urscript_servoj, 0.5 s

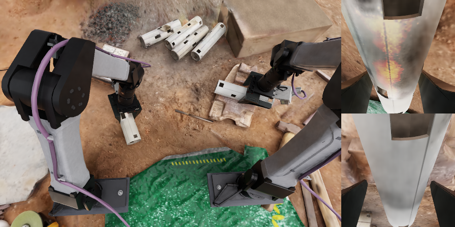R joints -21 118 69 -39 1 94, 353 -337 93, 4 -2 -100, -91 42 -5, 87. L joints -17 130 71 -44 -16 -41, 281 178 41, -12 33 -94, 35 -87 -35, 60. Camera 52 1 661, 36 -3 -93, -5 -100 1
servoj([-0.3607, 2.0600, 1.2125, -0.6765, 0.0089, 1.6382]) # right
rq_move(0) # right
servoj([-0.2999, 2.2652, 1.2413, -0.7753, -0.2807, -0.7147]) # left
rq_move(81) # left

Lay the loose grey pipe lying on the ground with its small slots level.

servoj([-0.3453, 2.0669, 1.2048, -0.6682, 0.0079, 1.6425]) # right
servoj([-0.2925, 2.3270, 1.2370, -0.7614, -0.2616, -0.7085]) # left
rq_move(199) # left
